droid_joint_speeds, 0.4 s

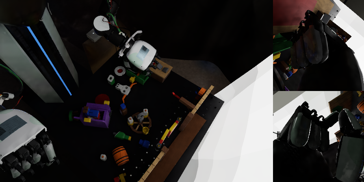R joints -15 -20 29 -116 -33 40, 427 -282 214, 44 30 -85, -89 -2 -46, 0, tips 39 84 66, 39 59 69, 24 75 5, 40 72 -8, 55 71 -20. L joints 35 -69 39 89 78 -42, 376 146 21, 4 -21 -98, 99 17 0, 14, tips 19 -92 79, 18 -50 80, 14 -73 18, 31 -74 7, 48 -74 -3. Camera 628 -214 665, -28 38 -88, 80 59 0

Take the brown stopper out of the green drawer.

[0.00, 0.00, 0.00, 0.00, 0.00, 0.00, 1.00, 0.000, 0.000, 0.000, 0.000, 0.000, 0.000, 0.000, 0.000, 0.000, 0.000, 0.000, 0.000, 0.000, 0.000, 0.000, -0.16, 0.11, -0.13, -0.11, 0.05, 0.15, 1.00, 0.000, 0.000, 0.000, 0.000, 0.000, 0.000, 0.000, 0.000, 0.000, 0.000, 0.000, 0.000, 0.000, 0.000, 0.000]
